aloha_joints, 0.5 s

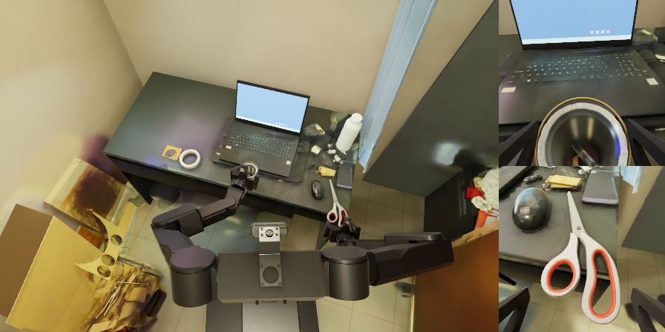R joints -28 65 98 -116 -106 -53 -50, 274 -344 33, 85 -11 -52, -12 -99 1, 98. L joints 38 -26 -76 93 51 42 -8, 512 48 109, 88 -35 -33, -37 -93 -1, 81. Camera -118 44 1298, 48 0 -88, -2 -100 -1
[0.663, -0.456, -1.329, 1.625, 0.890, 0.741, -0.138, 0.81, -0.491, 1.126, 1.710, -2.025, -1.849, -0.927, -0.872, 0.98]

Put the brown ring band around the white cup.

[0.620, -0.430, -1.324, 1.524, 0.904, 0.683, -0.056, 0.77, -0.491, 1.126, 1.710, -2.025, -1.849, -0.927, -0.872, 1.00]
